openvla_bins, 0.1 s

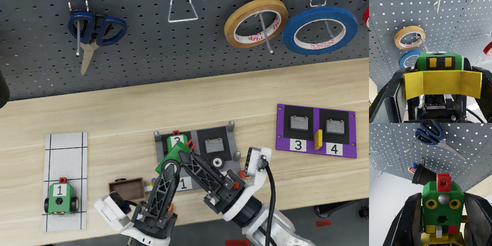R 2 50 613, -74 -66 8, 7 4 100, 42. L -18 71 615, 35 -94 1, -9 -4 -99, 58. Camera 787, 0 -35 -94

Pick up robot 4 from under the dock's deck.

128 128 128 127 128 129 171 128 128 128 128 128 128 148
